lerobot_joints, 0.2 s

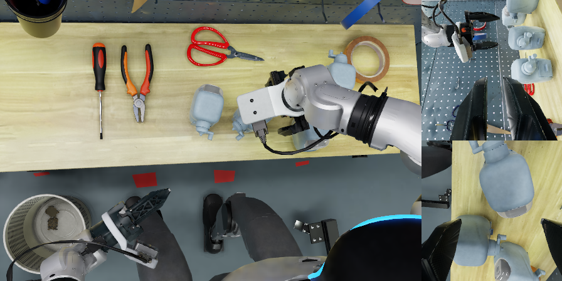R joints -96 -30 101 15 32 41 51, 283 -57 127, -3 -1 -100, 97 26 -3, 74. L joints 13 51 -16 16 92 -33 70, 130 147 142, 59 -81 0, 0 0 -100, 14. Camera 148 202 876, 10 -18 -98, 0 -98 18
{"right_j1.pos": -96.2, "right_j2.pos": -30.2, "right_j3.pos": 100.6, "right_j4.pos": 14.9, "right_j5.pos": 31.8, "right_j6.pos": 41.1, "right_j7.pos": 50.6, "right_grip.pos": 91, "left_j1.pos": 12.8, "left_j2.pos": 51.3, "left_j3.pos": -16.2, "left_j4.pos": 15.5, "left_j5.pos": 91.6, "left_j6.pos": -33.1, "left_j7.pos": 70.1, "left_grip.pos": 17}

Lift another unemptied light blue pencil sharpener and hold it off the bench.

{"right_j1.pos": -97.2, "right_j2.pos": -28.8, "right_j3.pos": 102.5, "right_j4.pos": 17.1, "right_j5.pos": 27.6, "right_j6.pos": 33.4, "right_j7.pos": 52.4, "right_grip.pos": 92, "left_j1.pos": 12.8, "left_j2.pos": 51.3, "left_j3.pos": -16.2, "left_j4.pos": 15.5, "left_j5.pos": 91.6, "left_j6.pos": -33.1, "left_j7.pos": 70.1, "left_grip.pos": 18}
